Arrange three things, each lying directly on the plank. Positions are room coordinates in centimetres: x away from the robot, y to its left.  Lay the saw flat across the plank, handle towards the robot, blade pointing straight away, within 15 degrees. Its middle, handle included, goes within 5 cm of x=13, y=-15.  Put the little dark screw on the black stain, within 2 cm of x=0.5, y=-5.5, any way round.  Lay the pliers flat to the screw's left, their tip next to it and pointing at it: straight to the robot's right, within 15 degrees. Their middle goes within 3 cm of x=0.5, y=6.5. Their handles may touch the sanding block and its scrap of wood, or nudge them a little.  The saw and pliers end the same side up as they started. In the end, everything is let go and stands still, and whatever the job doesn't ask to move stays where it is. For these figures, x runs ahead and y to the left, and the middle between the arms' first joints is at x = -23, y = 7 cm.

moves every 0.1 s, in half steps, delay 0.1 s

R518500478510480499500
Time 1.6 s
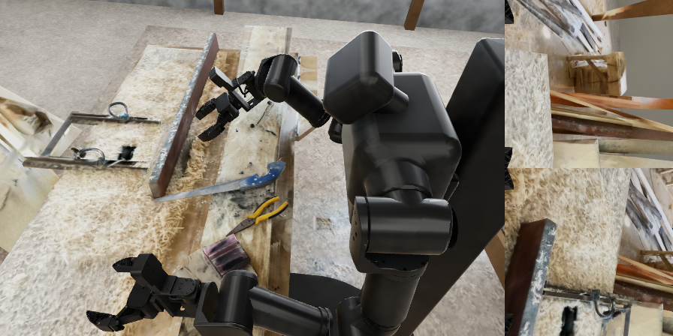C546 R451697480421559484482502598106e572685475 L410695343406526521523502597105e552692319

R536500455518460497500
R555506437526442498500
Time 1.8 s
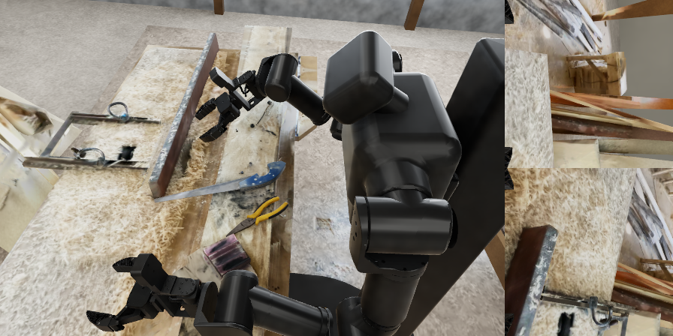C546 R451697478421559481477500597106e573684477 L410695343406526521523502597105e552692319

R564506428532430501500
R569512432532424501500
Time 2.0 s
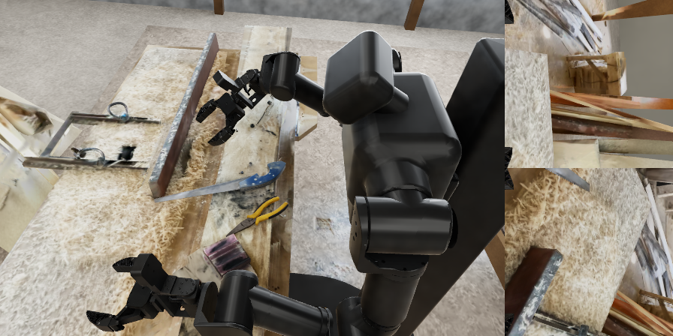C546 R458696470428561468452489587106e580677487 L410695343406526521523502597105e552692319

R565512440530424502500
R558514453528426502500
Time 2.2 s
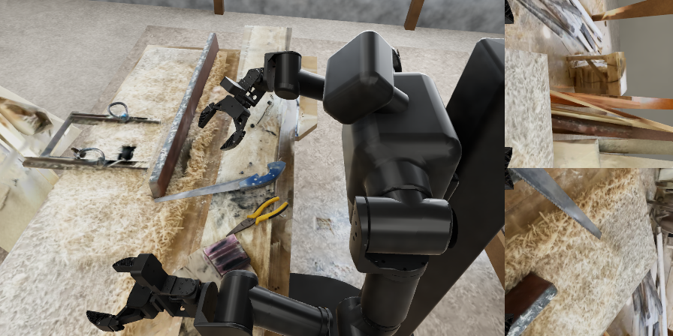C546 R463696463435563458435481573106e585671493 L410695343406526521523502597105e552692319

R555510459526424502500
R549508466526424504494
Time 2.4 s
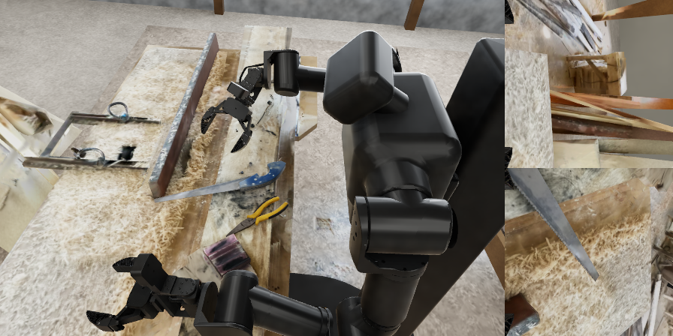C546 R470696456451568446414472544106e586662501 L410695343406526521523502597105e552692319

R544506470525424506494
R540504473525424506492
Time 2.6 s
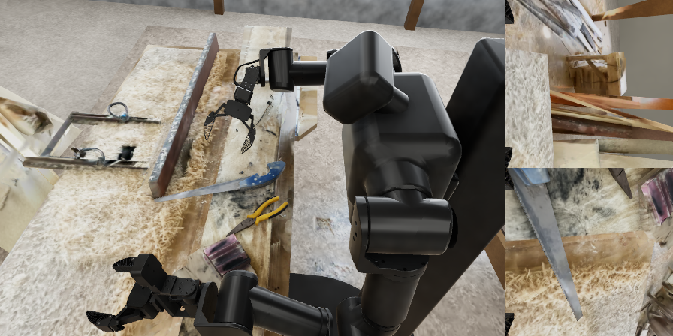C546 R476697452466573441406468515104e582656506 L410695343406526521523502597105e552692319

R536502477527426508494
R533500481529426510493
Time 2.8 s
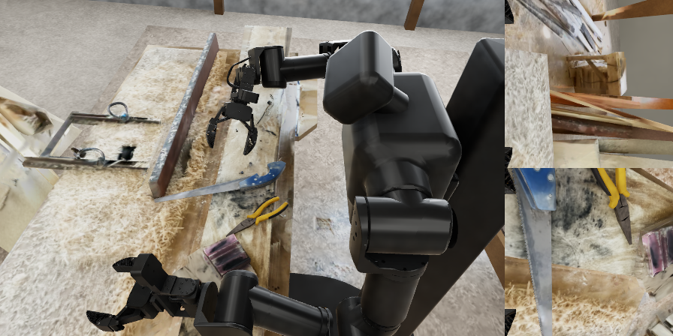C546 R479697450477576439406466493100e578652509 L410695343406526521523502597105e552692319

R531498483529424512495
R527496484529426514493
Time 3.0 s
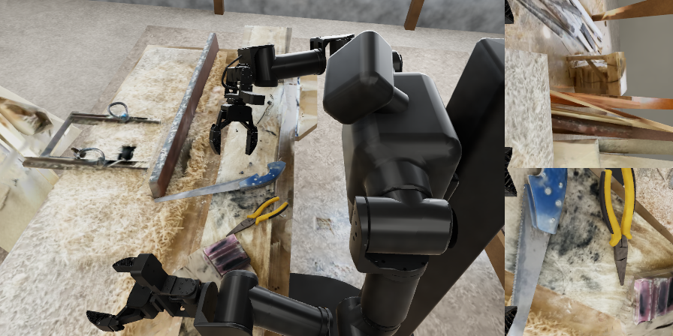C546 R485698447494583445416466457096e569650511 L410695343406526521523502597105e552692319

R523494482527426516495
R521494484530426520493
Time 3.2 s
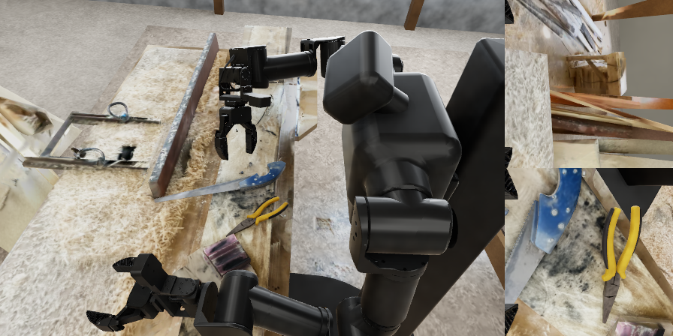C546 R489698446505589454433469433092e561651510 L410695343406526521523502597105e552692319

R519494486530428522495e435486493
R521494488528430526492e448472500
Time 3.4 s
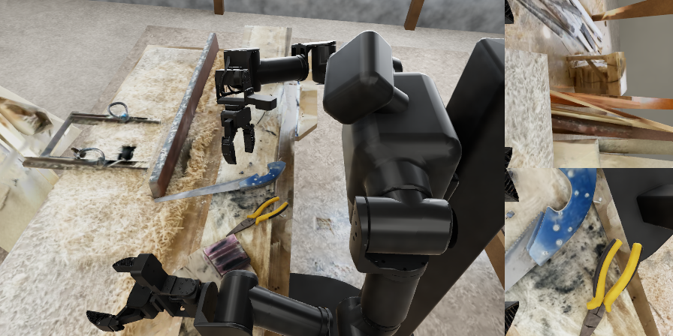C546 R491698445509594466456473414089e555652508 L410695343406526521523502597105e552692319

R524496496531430530494
R525496492527430534492
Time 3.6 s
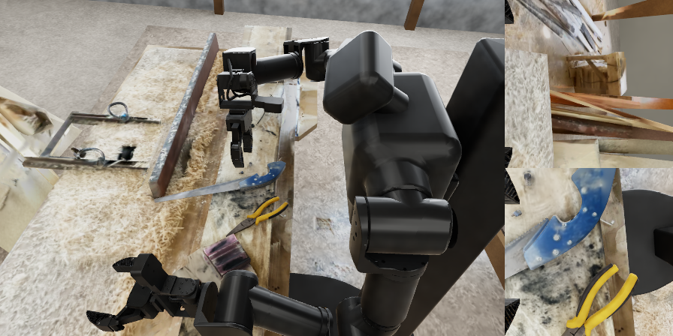C546 R493698444508597475475478406086e550650508 L410695343406526521523502597105e552692319

R527494486523428538494
R523494490517440535493e495468512
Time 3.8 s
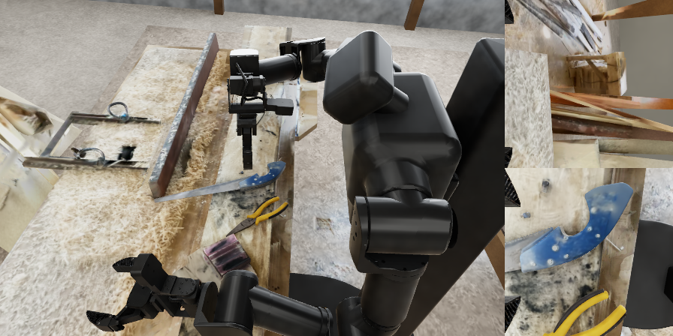C546 R496697444498599489509489401080e548650507 L410695343406526521523502597105e552692319

R521496490510448529495e502460520
R510496503509472517500
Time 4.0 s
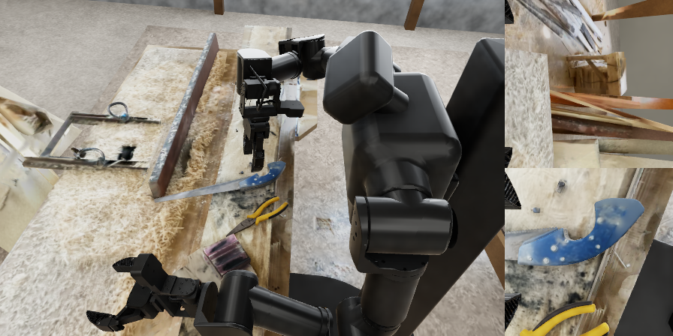C546 R498697442490599491526494403078e547648508 L410695343406526521523502597105e552692319

R506498500502492504500
hold
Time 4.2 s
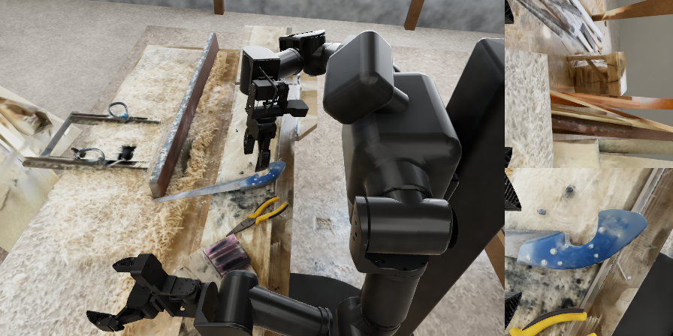C546 R500697442484599493537499407075e547645509 L410695343406526521523502597105e552692319

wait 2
R511536507
R521572512
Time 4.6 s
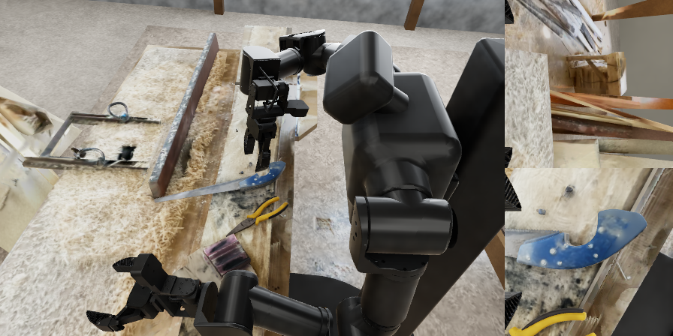C546 R500697442484599493537499407075e547645509 L410695343406526521523502597105e552692319

R527590510
R519590506e528518500
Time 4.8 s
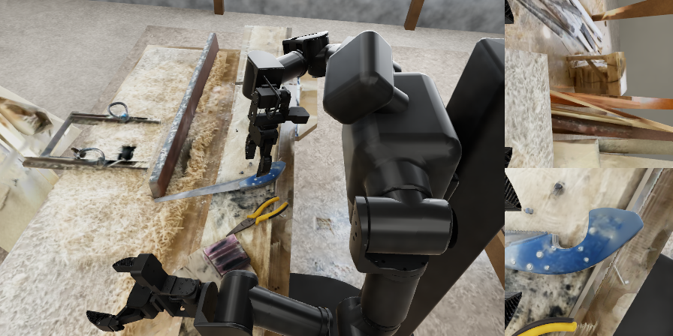C546 R501706444483598493538500407075e552648509 L410695343406526521523502597105e552692319

R510566501e514512499
R508542501
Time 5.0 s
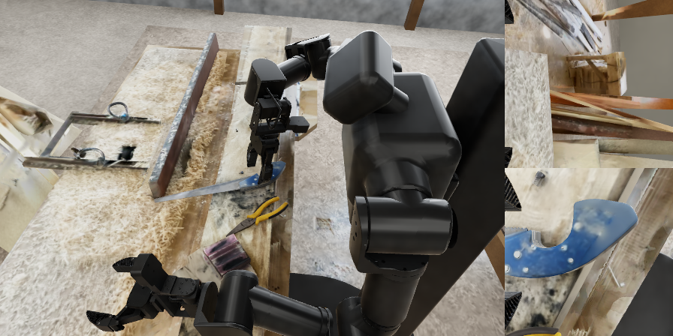C546 R502714444483598493537500407075e554649509 L410695343406526521523502597105e552692319

R504520498500500500460
R504508498500500500460
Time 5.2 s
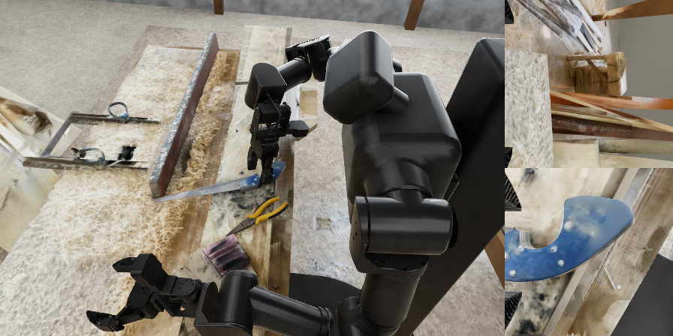C546 R502717444484598493537500407071e555650509 L410695343406526521523502597105e552692319

R502502498500500500466
R500502500500502500485
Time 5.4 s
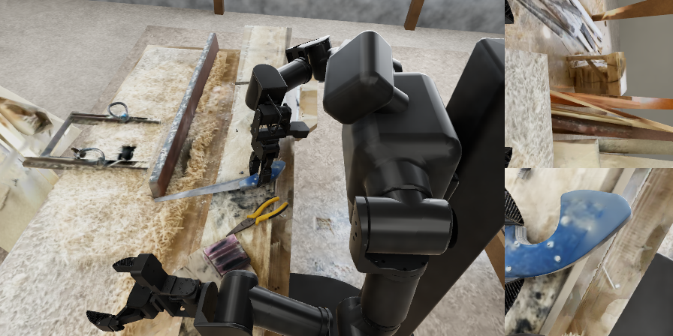C546 R503718444484598493538500407047e555651509 L410695343406526521523502597105e552692319

R500502500500502500487
R500502500500500500487
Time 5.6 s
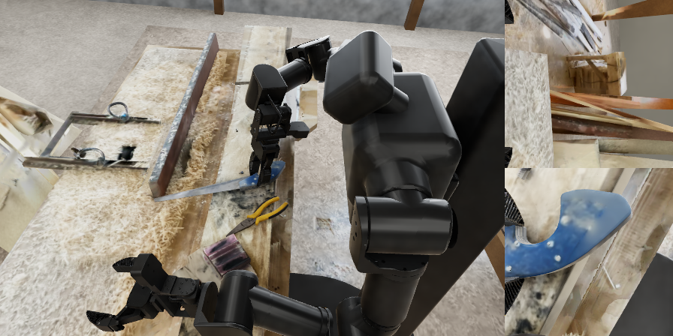C546 R503718444484598493537500407047e555651509 L410695343406526521523502597105e552692319

R500500500500500500487
R500470500500506500490
R498442500500510500490
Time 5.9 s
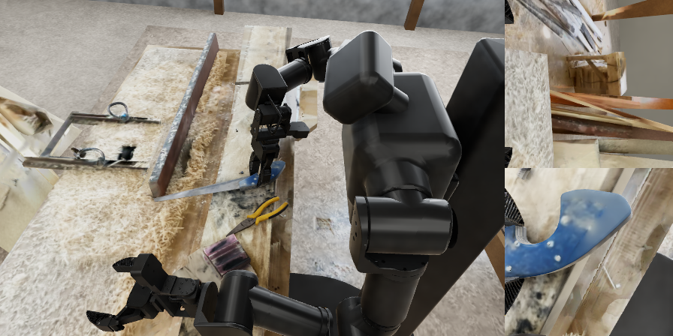C546 R503717444484598493536499407047e555650509 L410695343406526521523502597105e552692319

R488450497500532502490
R482474495500552502490
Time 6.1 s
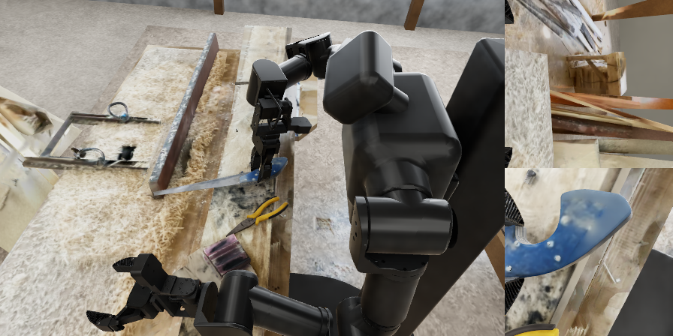C546 R502712444484599495529500404047e555648510 L410695343406526521523502597105e552692319

R493512493500546500490
R498540494500534500490e510508497
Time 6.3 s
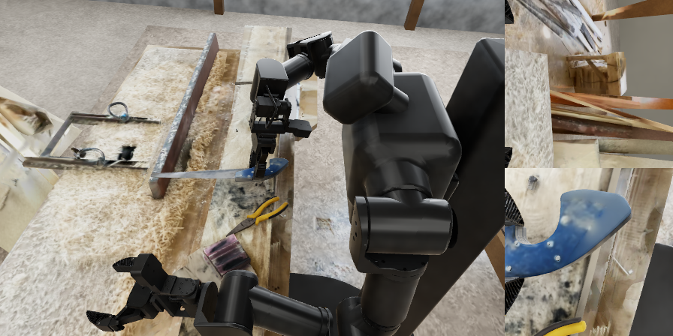C546 R500710444482598498511500401047e556648510 L410695343406526521523502597105e552692319

R503542494498516498490e504504500
R506534498
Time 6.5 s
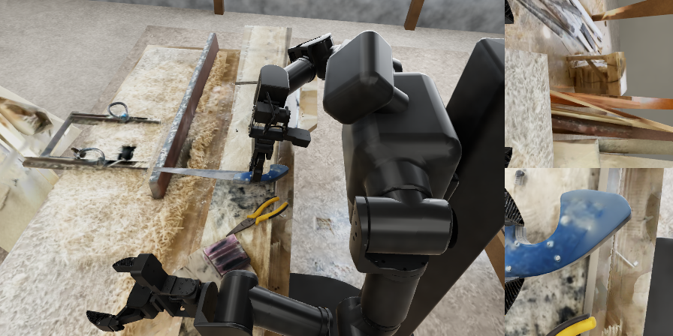C546 R500715443482598500501500400047e557649510 L410695343406526521523502597105e552692319

R502518500
R504506498
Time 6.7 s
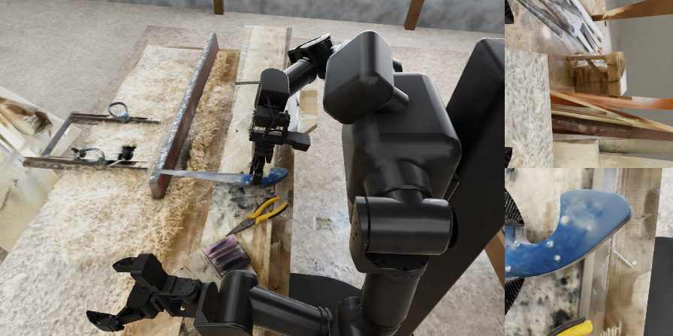C546 R500717443482598500500500400047e557650510 L410695343406526521523502597105e552692319

hold
hold
